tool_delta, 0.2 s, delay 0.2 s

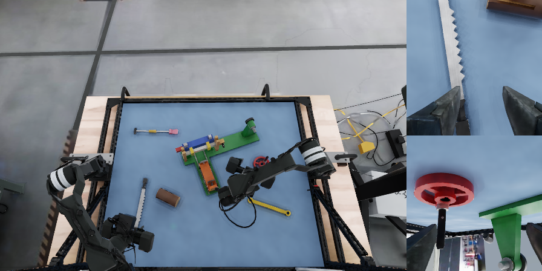R 193 965 315, 29 67 68, -91 -2 41, 79. L -258 962 71, 20 86 47, 96 -7 -28, 36. Camera 1031, -1 91 42, 100 1 0

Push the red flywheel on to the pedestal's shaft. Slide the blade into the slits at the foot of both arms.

R504491504504501503501 L483496494505495496499
